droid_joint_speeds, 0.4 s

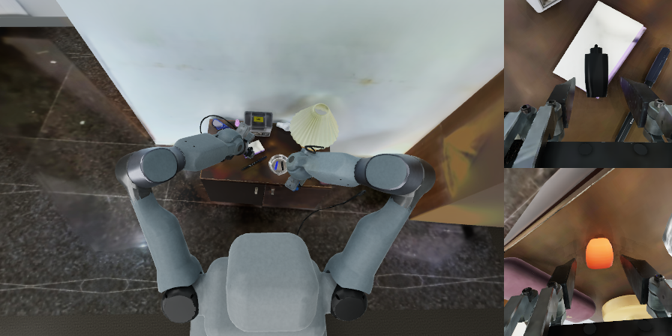R joints -109 -72 56 111 20 -15 -42, 487 -213 20, 33 -24 -91, 59 81 0, 48. L joints 117 75 -63 -91 -143 27 -9, 582 42 31, 34 -22 -92, -55 -84 0, 47. Camera 18 37 1114, 41 -1 -91, -1 -100 1

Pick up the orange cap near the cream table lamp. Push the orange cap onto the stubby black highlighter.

[-0.05, 0.00, 0.00, -0.02, -0.03, -0.01, 0.01, 0.93, 0.07, -0.04, -0.05, 0.01, 0.06, -0.01, -0.04, 0.96]
